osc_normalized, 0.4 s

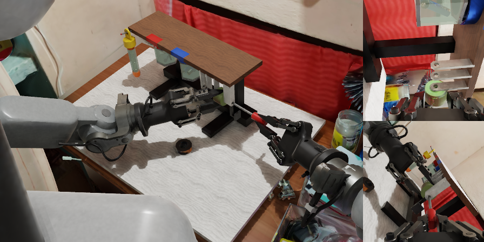R 454 -226 159, 79 59 -16, 46 -40 79, 15. L 523 -142 158, 24 -97 10, -9 9 99, 35. Camera -123 -199 736, 69 16 -70, 12 -99 -12

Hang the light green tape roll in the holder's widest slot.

[0.006, 0.006, -0.001, -0.005, -0.003, -0.002, 1.00, 0.000, 0.000, 0.000, 0.000, 0.000, 0.000, 0.38]
